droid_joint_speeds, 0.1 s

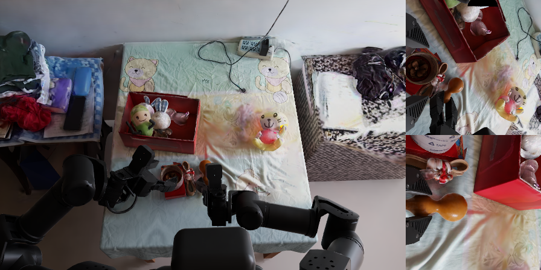R joints -37 -37 75 -119 -91 11 -73, 406 -20 28, 60 14 -79, 10 -99 -10, 33. L joints -34 60 -23 -134 111 73 39, 386 117 194, 44 -42 -79, -69 -73 0, 75. Camera -3 18 1280, 43 -2 -90, -4 -100 1

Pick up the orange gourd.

[-0.38, -0.46, -0.09, -0.45, -0.45, 0.66, 0.48, 1.00, 0.13, -0.08, 0.28, -0.28, -2.18, 0.23, -2.70, 0.30]
